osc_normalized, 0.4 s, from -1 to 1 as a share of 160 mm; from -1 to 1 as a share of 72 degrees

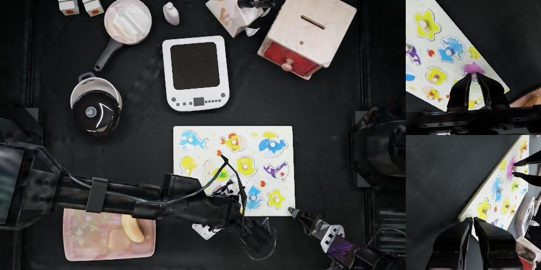R -153 -228 24, 39 63 -67, 36 57 74, 0. L -125 -58 23, -9 -12 -99, -77 63 -1, 10. Camera -12 3 677, 7 -2 -100, 1 -100 2

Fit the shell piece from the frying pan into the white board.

[0.002, 0.005, 0.047, 0.002, -0.001, 0.001, 1.00, 0.000, -0.005, 0.077, 0.000, 0.003, -0.005, -0.52]
